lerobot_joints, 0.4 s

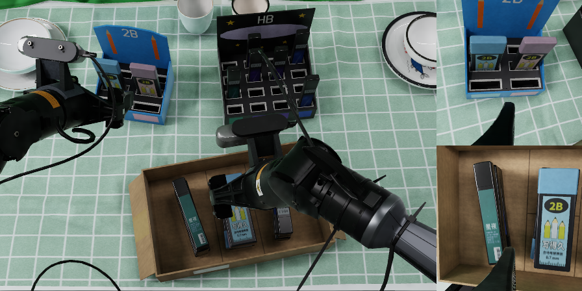R joints 50 87 -69 0 59 36, 224 -37 160, 19 23 -96, 25 -95 -17, 86. L joints -13 75 -62 -13 39 4, 354 184 223, 61 -29 -74, -25 -95 17, 82. Camera 4 -2 851, 39 2 -92, 1 -100 -1
{"right_j1.pos": 50.1, "right_j2.pos": 87.3, "right_j3.pos": -69.1, "right_j4.pos": -0.4, "right_j5.pos": 59.2, "right_j6.pos": 35.5, "right_grip.pos": 86, "left_j1.pos": -12.7, "left_j2.pos": 75.3, "left_j3.pos": -62.4, "left_j4.pos": -13.2, "left_j5.pos": 38.8, "left_j6.pos": 4.5, "left_grip.pos": 82}

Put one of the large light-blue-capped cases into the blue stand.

{"right_j1.pos": 51.4, "right_j2.pos": 90.4, "right_j3.pos": -71.8, "right_j4.pos": -0.1, "right_j5.pos": 60.8, "right_j6.pos": 36.9, "right_grip.pos": 86, "left_j1.pos": -12.8, "left_j2.pos": 75.3, "left_j3.pos": -62.4, "left_j4.pos": -13.2, "left_j5.pos": 38.8, "left_j6.pos": 4.3, "left_grip.pos": 82}
